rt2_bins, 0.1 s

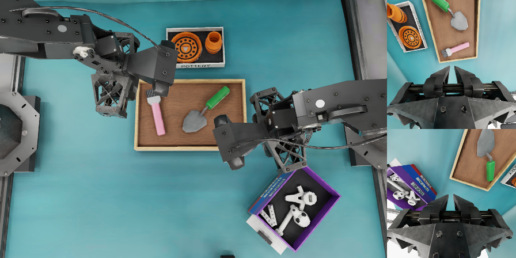R -36 -157 112, -1 0 -100, 96 29 -1, 13. L 67 121 133, 0 -13 -99, -99 15 -2, 12. Camera -128 -3 673, 20 0 -98, -2 -100 0

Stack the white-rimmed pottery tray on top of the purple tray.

0 133 131 128 128 128 124 209 125 132 130 129 128 126 209
